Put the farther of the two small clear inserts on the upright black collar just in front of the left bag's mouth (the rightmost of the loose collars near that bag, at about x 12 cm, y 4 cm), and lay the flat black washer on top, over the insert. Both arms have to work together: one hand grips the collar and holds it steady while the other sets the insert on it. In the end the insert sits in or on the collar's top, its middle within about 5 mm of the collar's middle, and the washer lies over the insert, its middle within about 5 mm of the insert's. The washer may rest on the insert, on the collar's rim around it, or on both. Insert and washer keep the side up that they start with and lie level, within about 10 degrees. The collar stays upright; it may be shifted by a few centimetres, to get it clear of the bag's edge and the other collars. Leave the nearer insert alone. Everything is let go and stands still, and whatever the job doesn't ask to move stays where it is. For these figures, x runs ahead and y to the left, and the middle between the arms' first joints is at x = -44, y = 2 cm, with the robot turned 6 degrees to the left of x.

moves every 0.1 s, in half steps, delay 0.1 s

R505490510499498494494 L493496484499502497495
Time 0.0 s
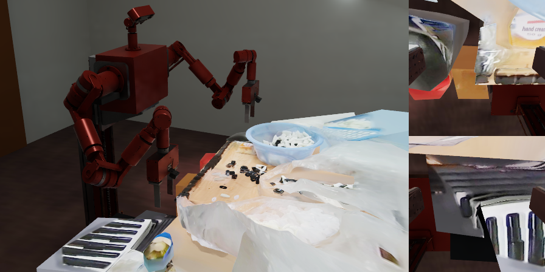C519 R461682620500600499466499406094e419654604 L550669804499600499466499406094e521643833

R508478517497498489494 L488494462499506497495
R523464538495492478480 L479488428497512493485
R536452555491486469482e533484504 L470484401495516490486e507488458
R562464574494472464474e534484502 L465486375492524483481e507488458
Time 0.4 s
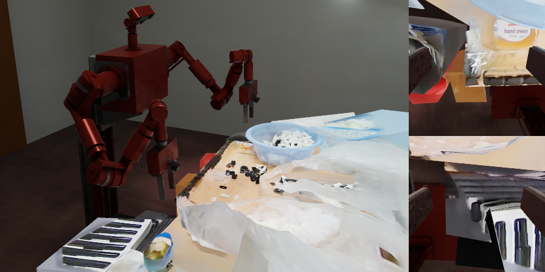C519 R465677626512599497470501405076e423654607 L547667794504600498462500407081e521643827

R584478585497458463479 L464490360488532478485
R595490590498454466476 L465494351481534477483
R598498589499452467482 L470498352481534477487
R599508583502454471484 L471508353478534475486
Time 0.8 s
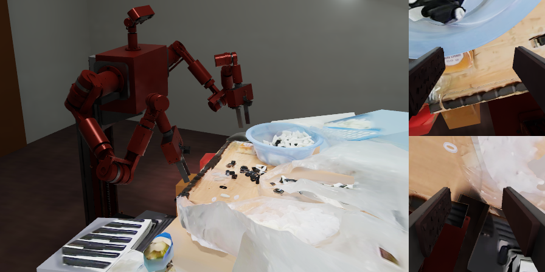C519 R483672645540592503502503400042e428653609 L541665766518597486442499418057e521643817

R602514578502456473489 L474514352476532474490
R605524574505458477492 L482526355472528473491
R604528572508460479495 L486536355469524471494
R604534567509464482500 L490548364467520473500e432570496
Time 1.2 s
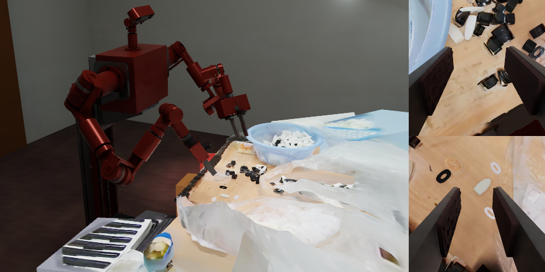C519 R506675662553582522536501407027e428656613 L537669734532587462425499433043e515648812

R605538565509464485500 L496554370465518473500e416580502
R600536562510466487500 L495550394470514479500
R593532558510468487500 L494542414477512481500
R575524546507476488500 L497526440482508487500e438540494
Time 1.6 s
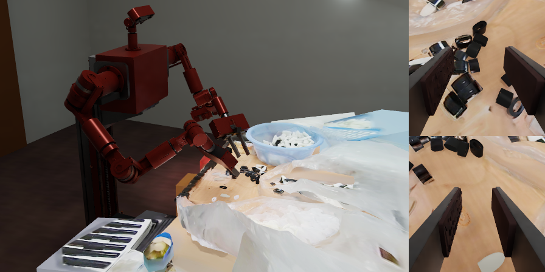C519 R528683676553574542561501421026e432657619 L537679710541569440418499443042e502660813

R559520534505482492500 L495520462490506494500e436536486
R539514524503486495500 L495510474492502497500
R525508513504492498500 L495506481495502497500
R515504507 L497502489
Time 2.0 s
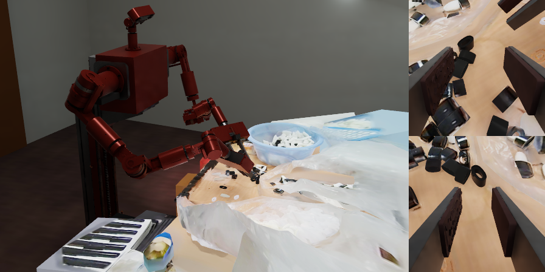C519 R540687683551569551571500429026e439655625 L537683703542562434416500446042e493666813

R510504504502498501500 L499500494e472510485
R504504500 L498498496e472510485
Re497506508 L494500494
R499500497e496506507 L496500495
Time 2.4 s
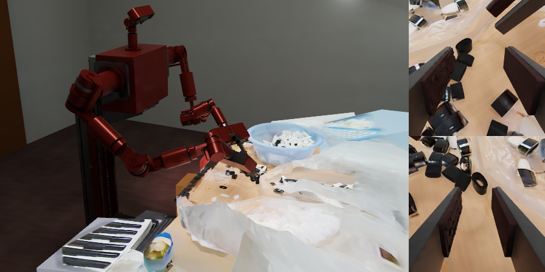C519 R542687685551568553573500431026e440654626 L537683702542561433415501447042e490668812

R499500497 L498498496
R499502494
R499502494
hold
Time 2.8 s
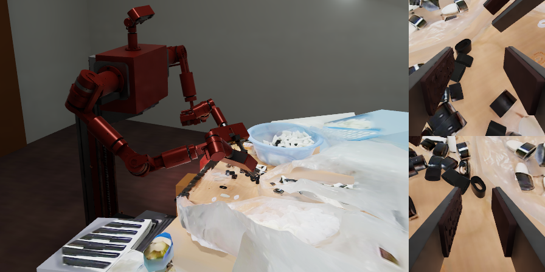C519 R542686685551568553573499431026e441654627 L536683702542561433415500447042e490667812

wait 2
R500516500
R503530499
R506540501
R507546504
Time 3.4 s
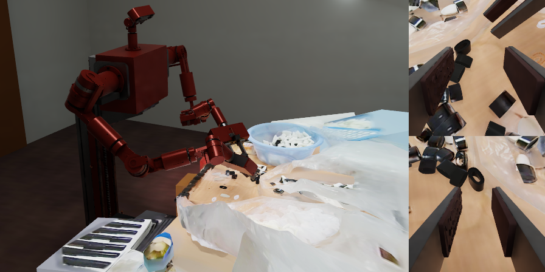C519 R542691684551568553572499431026e440655628 L536683702542561433415500447042e490667811

R510534511
R512522515
R511510512
R507504507
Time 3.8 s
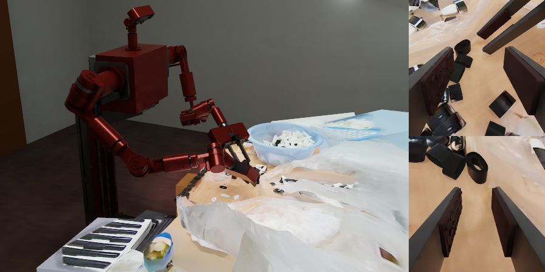C519 R544698686550568553572500431026e440657631 L536683702542561433415500447042e490667811

R504502505
hold
hold
hold
